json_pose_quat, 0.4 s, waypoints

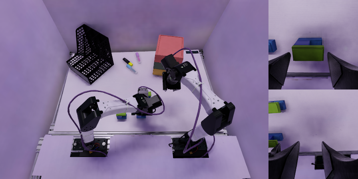R 272 -182 197, 37 -3 -93, -2 -100 3, 43. L 182 -16 76, 49 1 -87, -1 -100 -2, 74. Camera -185 8 952, 52 2 -86, 0 -100 -2
{"right": {"position": [0.272, -0.182, 0.197], "rotation": [0.014, 0.982, -0.008, 0.189], "gripper": 0.043}, "left": {"position": [0.182, -0.016, 0.076], "rotation": [0.010, -0.967, 0.008, -0.254], "gripper": 0.074}}

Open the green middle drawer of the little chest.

{"right": {"position": [0.338, -0.184, 0.182], "rotation": [0.027, 0.935, -0.035, 0.352]}, "left": {"position": [0.183, -0.016, 0.084], "rotation": [0.007, -0.967, 0.007, -0.254]}}
